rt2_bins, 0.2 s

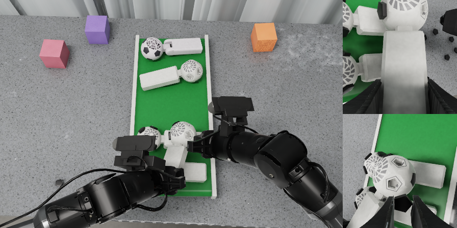R 250 -55 181, 38 47 -79, 23 -88 -41, 18. L 182 15 159, 42 -49 -76, -13 -86 49, 44. Camera -1 0 850, 42 2 -91, 3 -100 -1

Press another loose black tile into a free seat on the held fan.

0 128 128 127 128 128 127 223 128 128 128 128 128 128 255
